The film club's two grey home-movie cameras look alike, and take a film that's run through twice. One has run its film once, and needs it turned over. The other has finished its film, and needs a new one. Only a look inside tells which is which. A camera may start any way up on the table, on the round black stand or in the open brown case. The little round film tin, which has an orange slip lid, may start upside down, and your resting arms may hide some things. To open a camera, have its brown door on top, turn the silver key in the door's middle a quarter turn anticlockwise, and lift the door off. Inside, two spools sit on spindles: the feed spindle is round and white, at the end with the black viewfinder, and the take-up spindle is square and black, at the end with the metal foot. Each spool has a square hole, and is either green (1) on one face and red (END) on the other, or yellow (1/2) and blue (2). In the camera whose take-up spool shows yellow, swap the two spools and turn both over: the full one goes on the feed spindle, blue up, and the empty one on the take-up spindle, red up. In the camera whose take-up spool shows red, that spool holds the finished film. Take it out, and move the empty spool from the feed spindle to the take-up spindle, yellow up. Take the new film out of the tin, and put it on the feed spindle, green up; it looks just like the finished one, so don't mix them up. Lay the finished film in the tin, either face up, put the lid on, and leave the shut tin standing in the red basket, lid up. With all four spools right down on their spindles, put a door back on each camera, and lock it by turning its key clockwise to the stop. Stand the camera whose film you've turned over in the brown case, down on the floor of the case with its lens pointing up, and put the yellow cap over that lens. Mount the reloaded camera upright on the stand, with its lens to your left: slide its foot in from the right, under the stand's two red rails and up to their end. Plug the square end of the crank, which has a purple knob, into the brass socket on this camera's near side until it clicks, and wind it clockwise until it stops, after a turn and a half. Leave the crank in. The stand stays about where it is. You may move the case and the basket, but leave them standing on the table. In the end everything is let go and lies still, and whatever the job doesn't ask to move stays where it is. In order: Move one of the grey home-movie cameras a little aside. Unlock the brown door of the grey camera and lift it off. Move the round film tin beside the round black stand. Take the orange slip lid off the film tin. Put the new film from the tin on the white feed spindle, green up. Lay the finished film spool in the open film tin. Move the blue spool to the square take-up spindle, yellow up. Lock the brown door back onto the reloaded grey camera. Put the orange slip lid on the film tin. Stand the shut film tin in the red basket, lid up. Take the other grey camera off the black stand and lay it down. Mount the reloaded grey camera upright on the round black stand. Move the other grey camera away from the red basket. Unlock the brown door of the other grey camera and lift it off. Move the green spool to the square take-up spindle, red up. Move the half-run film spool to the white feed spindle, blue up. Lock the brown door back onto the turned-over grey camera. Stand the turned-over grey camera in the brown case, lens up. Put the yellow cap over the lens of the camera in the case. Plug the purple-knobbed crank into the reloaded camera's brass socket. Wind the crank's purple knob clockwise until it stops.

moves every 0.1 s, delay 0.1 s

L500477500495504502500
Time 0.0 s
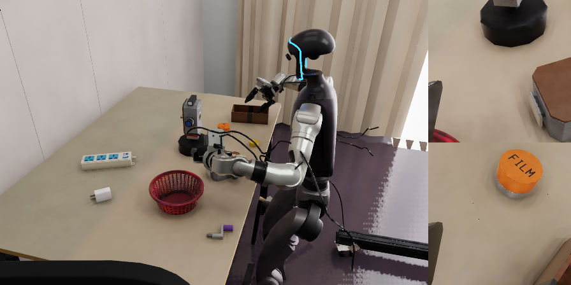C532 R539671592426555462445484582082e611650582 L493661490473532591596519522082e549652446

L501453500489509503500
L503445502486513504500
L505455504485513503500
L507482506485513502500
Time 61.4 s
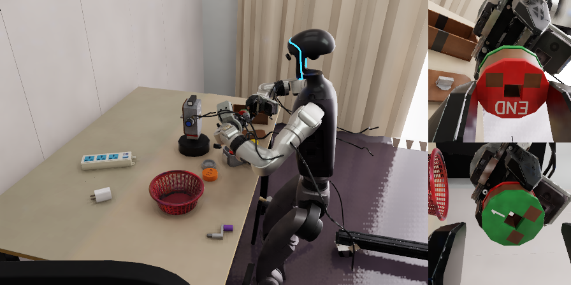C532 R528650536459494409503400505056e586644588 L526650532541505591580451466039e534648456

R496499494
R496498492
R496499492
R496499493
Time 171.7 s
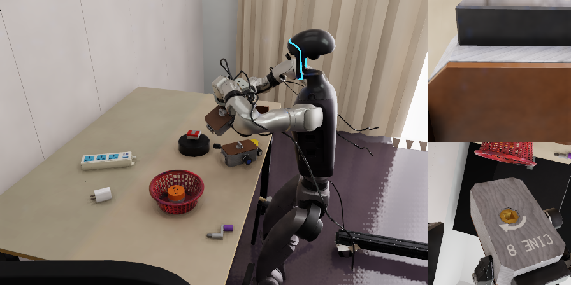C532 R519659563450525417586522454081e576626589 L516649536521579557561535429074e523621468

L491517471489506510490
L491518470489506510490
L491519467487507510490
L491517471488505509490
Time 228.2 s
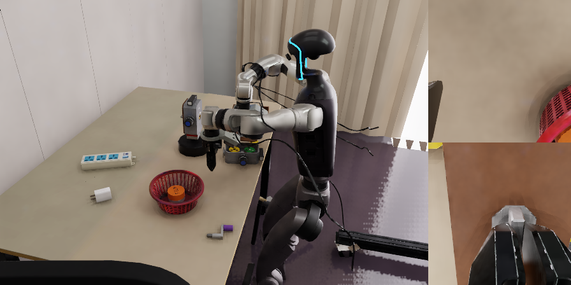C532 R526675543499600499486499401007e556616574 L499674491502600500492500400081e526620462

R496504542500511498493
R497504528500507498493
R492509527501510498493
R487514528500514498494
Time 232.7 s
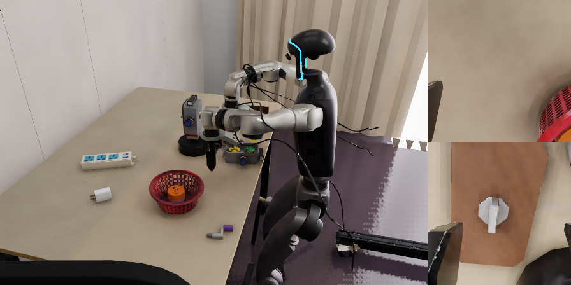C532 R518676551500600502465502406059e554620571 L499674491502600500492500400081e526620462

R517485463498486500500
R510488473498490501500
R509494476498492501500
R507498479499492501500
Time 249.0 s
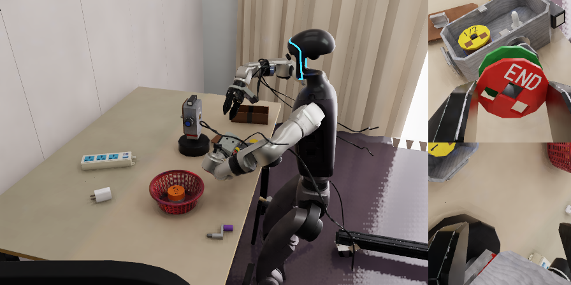C532 R512658542467573441457432440053e568623585 L516672501538538584583526450038e534636450

R501514490520500487500
R502515490520500488500e480498484
R504517490520501488500e480500483
R504516489521501489500
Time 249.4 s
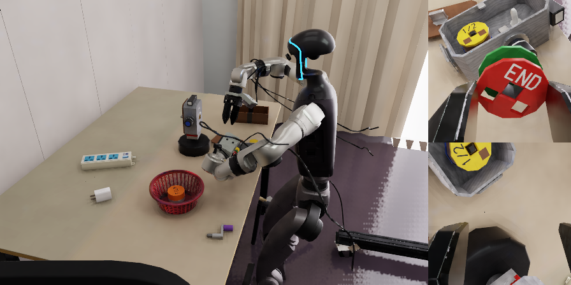C532 R514664538483591462449459425053e560621578 L516672501538539584583526451038e535636450

R505517490521501491500
R507517492519501492500
R506515495515502494500
R504512496512502495500
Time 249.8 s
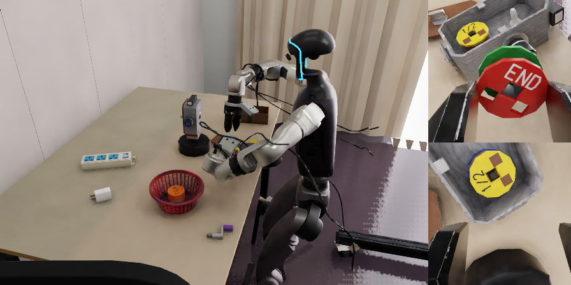C532 R517670534494598482446481418053e554621572 L516672501538539584583526451038e535636450

R503509497510501497500
R502507498509501498500
R501505499508501498500e494491488
R501505497507500498500e494490487
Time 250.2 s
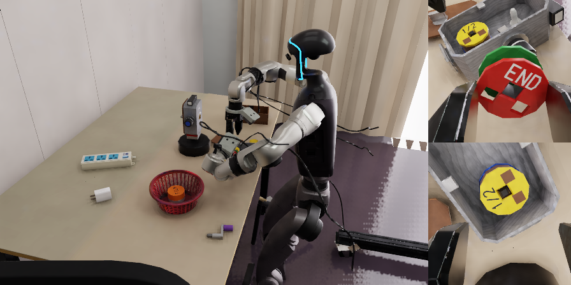C532 R518673533498600492445492417053e552620569 L516672501538539584583526450038e535636450

R502506497506500498500
R503507497506501498500
R500503498505501499500
hold
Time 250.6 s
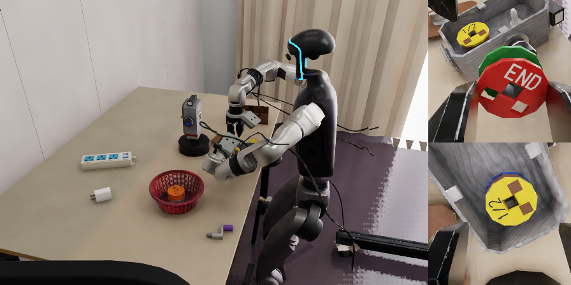C532 R519675532500600498444498417053e551619566 L516672501538538584583526451038e535636450

R498499500
R498498500
R498498499
R498498500
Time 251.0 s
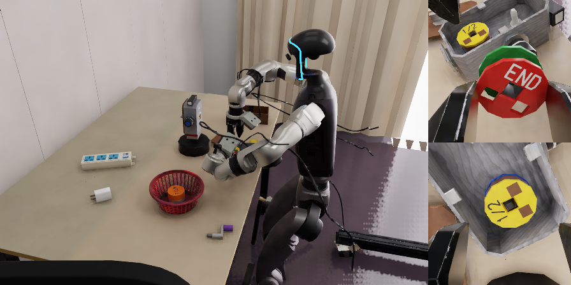C532 R519675532500600499444499417053e550619565 L516672501538538584583526451038e535636450

hold
hold
hold
hold
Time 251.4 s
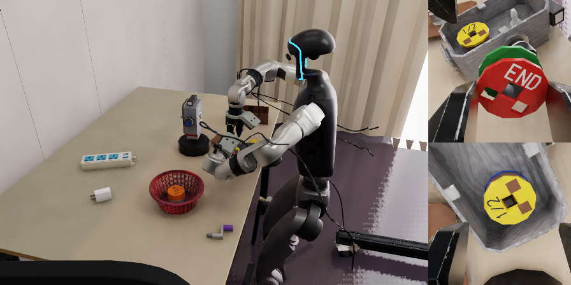C532 R519675532500600499444499417053e550619565 L516672501538538584583526451038e535636450

R500508500500500500494
R501516500500500501494
R500515501
R499514502
R499514500
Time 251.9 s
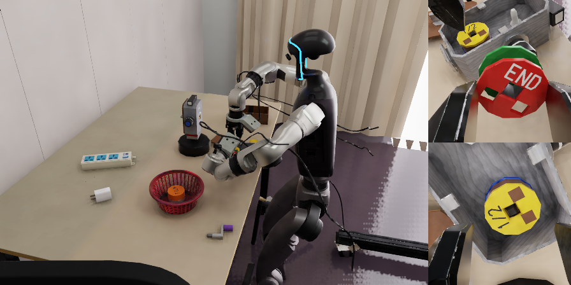C532 R519679532500600499444499417048e550620565 L516672501538538584583526451038e535636450

R499512501
R499511501
R499510501
R500509501
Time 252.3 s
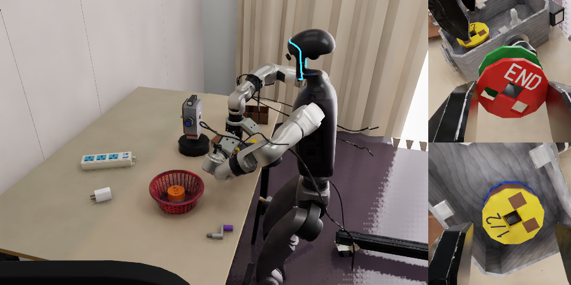C532 R519682531500600499444499417048e549622564 L516672501538538584583526451038e535636450

R499508501
R500509500
R500511500
R500510500
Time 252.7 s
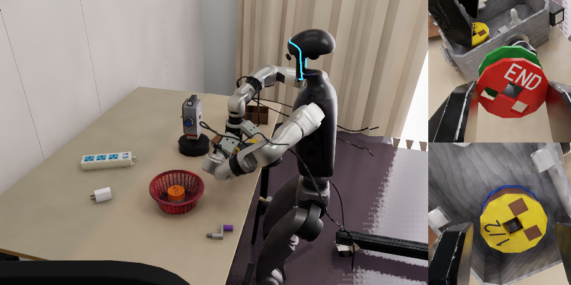C532 R519685531500600499444499417048e549624564 L516672501538538584583526451038e535636450

R500506500
R500504501
R500503501
R500503501
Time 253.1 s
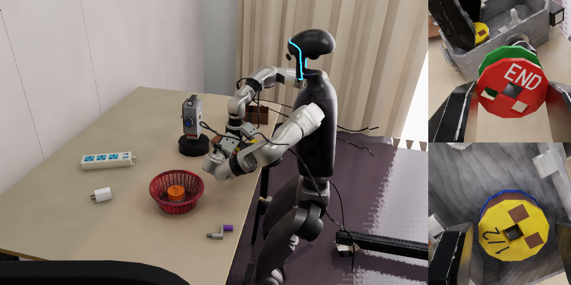C532 R519686531500600499444499417048e549624563 L516672501538538584583526451038e535636450

R500502501
R501502500
R500502500
hold
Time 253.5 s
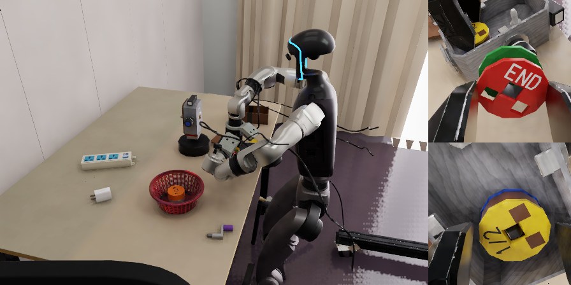C532 R519686531500600499444499417048e549625563 L516672501538538584583526451038e535636450

hold
hold
hold
R500500500501500500460
R500500500501500500460
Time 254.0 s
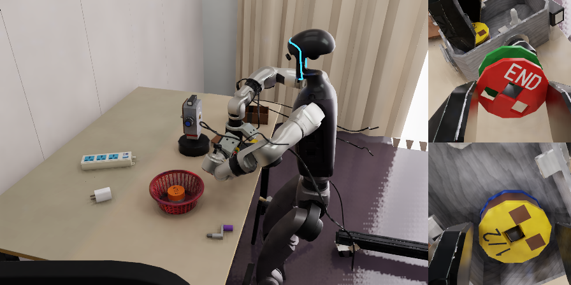C532 R519686531500600500444499417039e549625563 L516672501538538584583526451038e535636450

R500500500500500500461
R501500500500500500461
R501500500500500500461
hold
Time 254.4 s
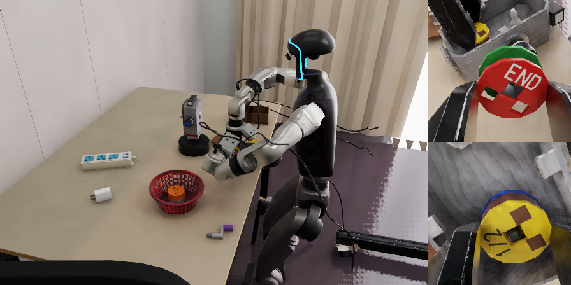C532 R519686531500600500444500417039e549625563 L516672501538538584583526451038e534636450

hold
R500490501 L496495513494502504490
R500481501 L492491527488504508490
R499481500 L494494525488504508490
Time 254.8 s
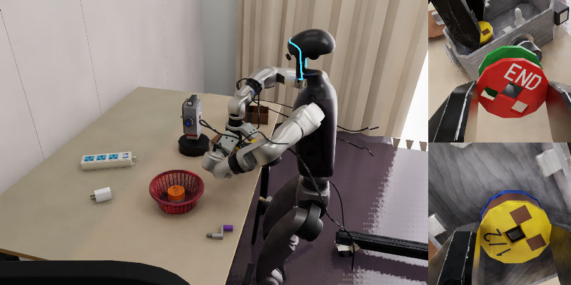C532 R519684532499600500444500417039e549623564 L514670505538544581581528448038e533634451

R503480506 L495499523486503507490
R507478513 L494498525484504509490
R513481524 L494496526484505511490
R518489528 L496499521485504509490
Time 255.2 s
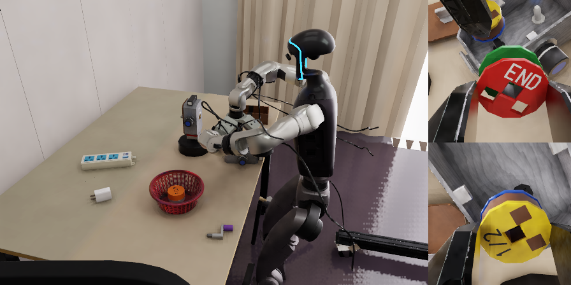C532 R520678537499600501443500418039e552620569 L512668514536561570574527439038e530629455

R521494533 L497500517487503508490
R515498522 L497500512491502506490
R514499522 L498500511492502507490
R516498526 L498499513491503508490
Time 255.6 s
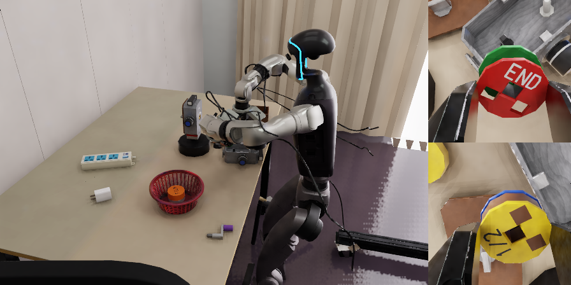C532 R526676546499600500442499418039e559617577 L511669518534571562571524433038e527626459

R519497536 L498498516489504509490
R515499524 L498499511492503507490
R514499523 L498500509491502507490
R516499527 L498499510491503508490
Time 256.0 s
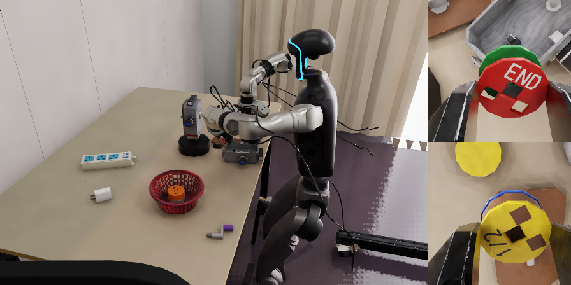C532 R531675557499600499443499418039e568616583 L511669523530580552566521428038e525623464

R519498536 L499499513489504509490
R514499524 L498499508492503507490
R514499524 L499500507491502507490
R516499529 L499500508491503508490
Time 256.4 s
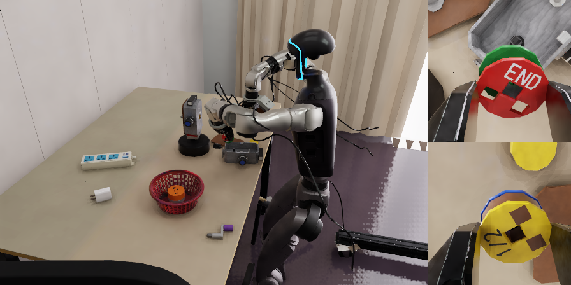C532 R536674566499600499443499418039e575615587 L512669526527587542562518423038e523622468

R519498536 L500501510489504510490
R514499525 L499500507492503508490
R508500512 L500502507489503509490
R503501504 L502503509486505512490
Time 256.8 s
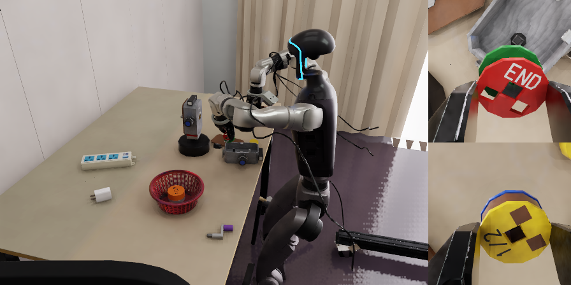C532 R541674576499600500444499417039e581614589 L513670528521593530557513419038e522619475

R501501501 L505506509483506514490e497495528
L505508505483505515490e499496527
L505507503486504514490
L504505501488503512490
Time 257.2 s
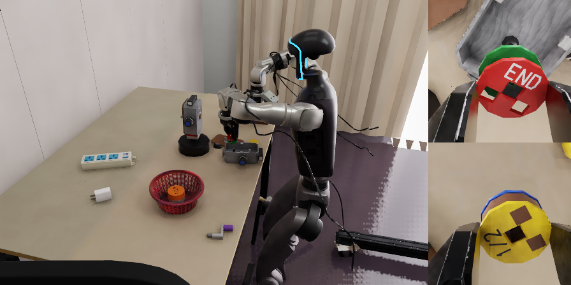C532 R542674576499600500444499417039e582614589 L517674531509599509547504412038e521618483

L503505499491503510490
L502504499493503508490
L499501500496502507490
L498502502498501505490
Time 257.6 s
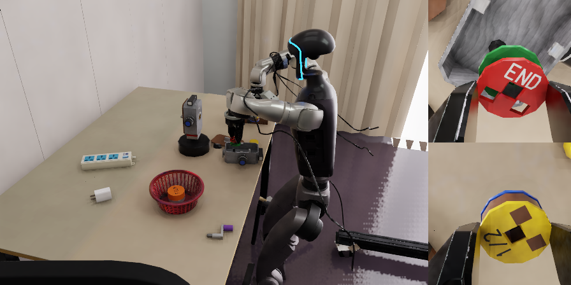C532 R542674576499600499444499417039e582614589 L519676530503600499545498411038e521617488

L496503503500501504490
L496504503500501503490
L496503502501500503490
L496501503501500503490
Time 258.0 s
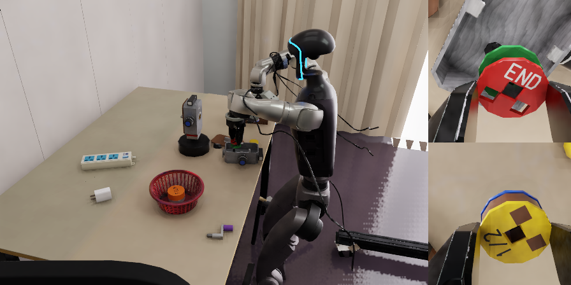C532 R542674576499600499444499417039e582614589 L520678530502600497545497411038e521618489

L496499503501500503490
L496498503501501503490
L496498503
L496498503
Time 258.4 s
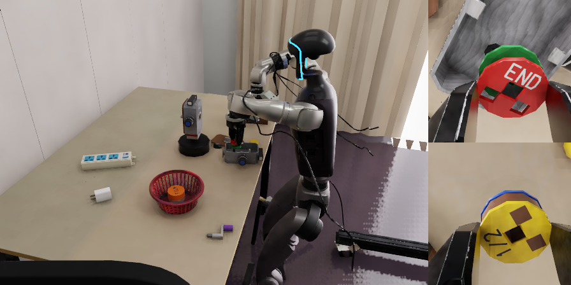C532 R542674576499600499444499417039e582614589 L519679530501600497545497411038e521618489

L497498502
L498498502
L499498501
L499499501
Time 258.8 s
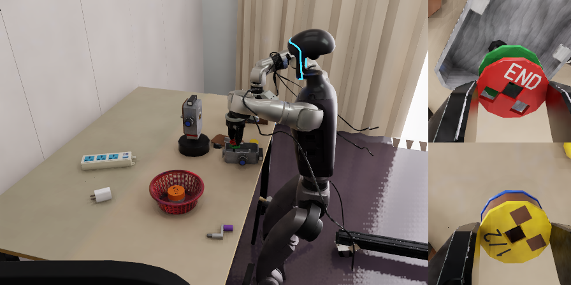C532 R542674576499600499444499417039e582614589 L518678531499600498544499410038e521618490

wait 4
L500502502501501499490
L500504504502502498490
L500505504502502498490
L500507502
L500508501501501498490
L500508500
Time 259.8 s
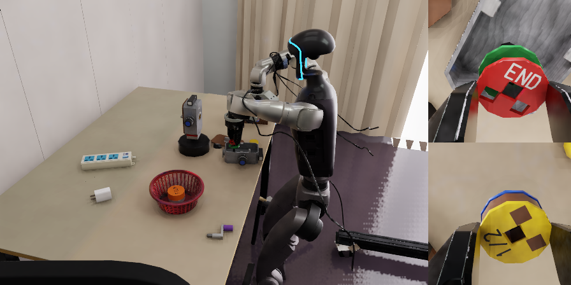C532 R542674576499600499444499417039e582614589 L518680532500600501543501409038e521619490

L501508500
L501507499
L501508499
L501508498
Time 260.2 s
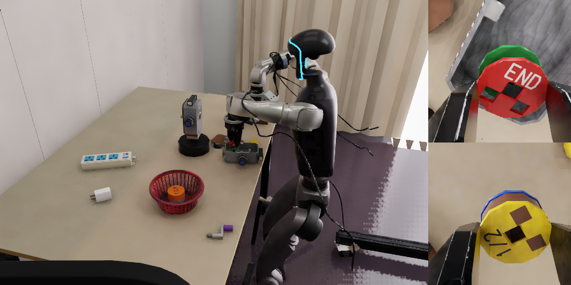C532 R542674576499600499444499417039e582614589 L518681532501600501542501409038e521621490

L501509498
L501510498
L501511498
L501510499
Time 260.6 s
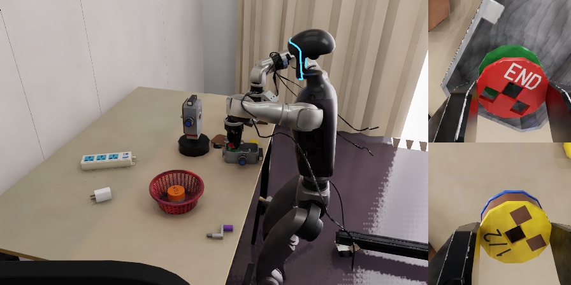C532 R542674576499600499444499417039e582614589 L518684532501600501542500409038e521622490

L501509500
L501510499
L501509499
L501506499
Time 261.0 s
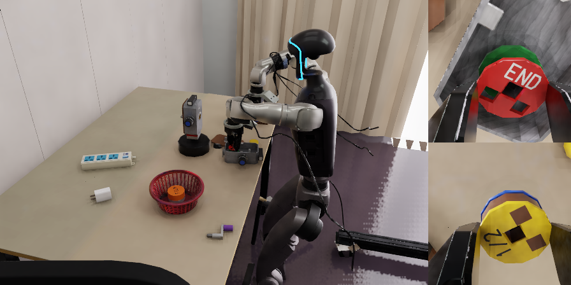C532 R542674576499600500444499417039e582614589 L518686532501600501542501409038e521623490

L501503499
L501503499
L501503499
L501502499
hold
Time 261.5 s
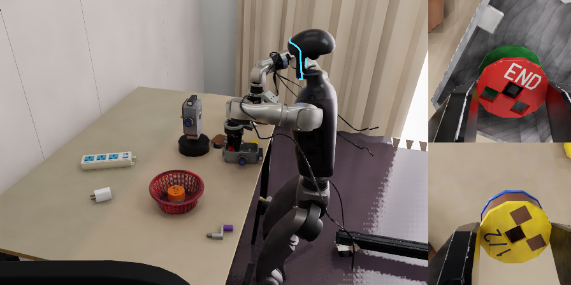C532 R542674576499600500444499417039e581614589 L518687532501600501542501409038e521624490

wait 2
R491493491493498504490 L501501500500500500514
R482486481486497507490 L501500500500500500508
R477481474480496509490 L500497500500500500506
R476479470478495510490 L500493500
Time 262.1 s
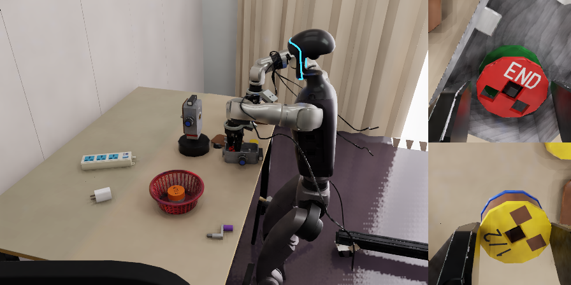C532 R538672574495599491445489417039e581615588 L518687532501600501542500409046e521624490

R478479472477496511490 L500482499502501499500
R481481472477496510490 L500472499505501498500
R484483474477497510490 L501475497511503494500
R485483473477497510490 L503482497516505491500
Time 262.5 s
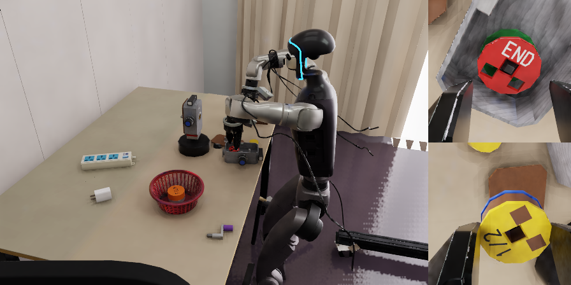C532 R530666564483591463452459422039e578616588 L517680531503600506542504409046e521621485

R486483475477497510490 L504484497520507489500
R487484476478497510490 L505483498522508489500
R488485478478498510490 L506480499523509489500
R489485478478499510490 L505478499523508489500
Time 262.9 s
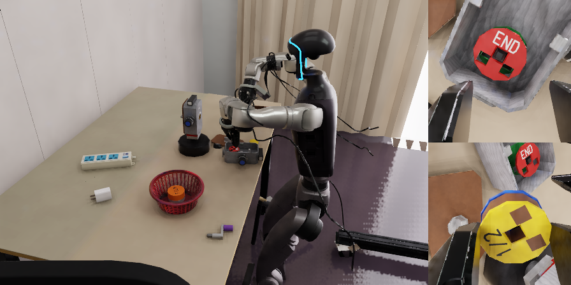C532 R527662557476578442458438434039e577619588 L517677528515596525538517409046e521622474

R490484478478500511490 L504476499523508490500
R491484478478500511490 L504474498523508490500
R492485478478500511490 L503472498523507489500
R493485479478501511490e503522501 L503470498523507489500
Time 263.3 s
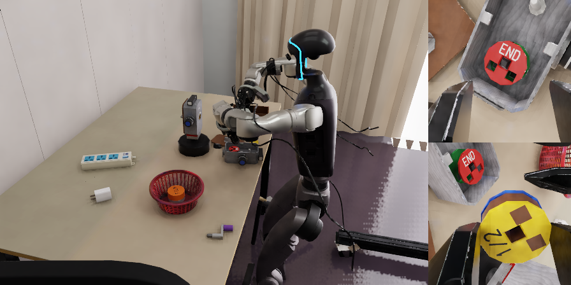C532 R523659549467555423466417456039e578625589 L518669526531582548534537414046e524625465

R494485480478502511490e505523501 L502468497523507489500
R494483480478502512490 L501466496524506489500
R495482481478502512490 L501464495524506489500
R497485481478503511490 L500461495524506490500
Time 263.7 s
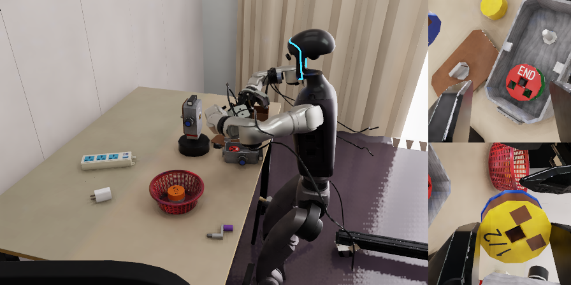C532 R522656543459529414474406480039e580633589 L519660524546563563534553422046e525628462

R498486482479504511490 L500459495523506490500
R499487484481504511490 L500461495522505490500e500511500
R499489488486503509490 L500469496517503493500e500508500
R501489488485503508490 L499479498511501496500
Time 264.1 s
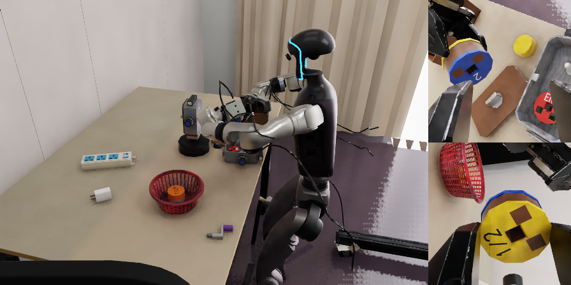C532 R522654538452505413483402503039e582641588 L520650522556541572537565434046e526630462

R503490486482504509490 L499488500505500499500
R505492485480505509490 L499494500
R505491487483505509490 L500496500
R505492489486504508490 L499496500
